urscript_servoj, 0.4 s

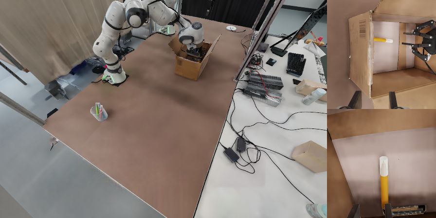R joints 22 38 17 -94 14 148 120, 587 -37 133, 7 41 -91, -99 11 -2, 33. L joints 11 -2 -31 -112 -33 118 -7, 525 222 385, 1 -53 -85, 2 -85 53, 34. Camera 846 -1152 849, -29 50 -82, 87 49 -1
servoj([0.3914, 0.6631, 0.2897, -1.6398, 0.2412, 2.5801, 2.0892]) # right
rq_move(161) # right
servoj([0.1848, -0.0307, -0.5460, -1.9549, -0.5839, 2.0567, -0.1265]) # left
rq_move(156) # left

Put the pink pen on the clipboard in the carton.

servoj([0.3836, 0.4740, 0.2817, -1.5933, 0.2425, 2.3231, 2.1521]) # right
rq_move(155) # left
